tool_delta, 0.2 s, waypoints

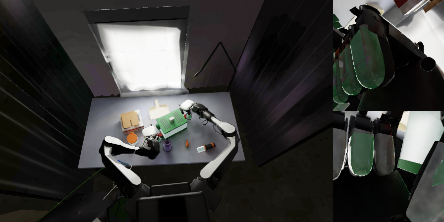R 117 1230 684, -57 73 -38, 49 -8 -87, 46, tips 47 106 71, 48 37 75, 23 73 8, 36 71 -7, 49 71 -22. L -103 1235 522, 56 72 40, -49 -10 87, 42, tips 27 -107 77, 27 -37 80, 18 -73 13, 35 -70 1, 50 -70 -13. Camera 1280, -2 86 51, 100 2 0

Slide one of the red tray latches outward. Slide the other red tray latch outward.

R502500502500500501460t500496499i500503499 L501499503501500501458t501504499i500496499
